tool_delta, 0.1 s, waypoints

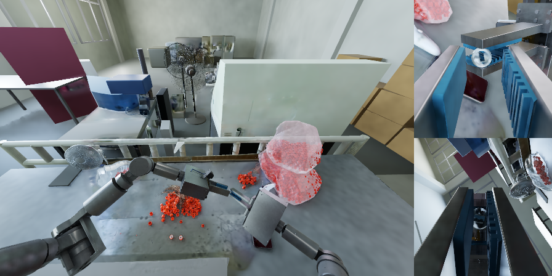R 102 489 298, -72 6 69, -37 81 -45, 8. L 68 476 301, 92 38 -9, 10 -45 -89, 22. Base. Camera 727, 0 61 80, 100 0 0

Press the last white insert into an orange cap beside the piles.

R500500500500500500494 L500500501500500500501 B500500500
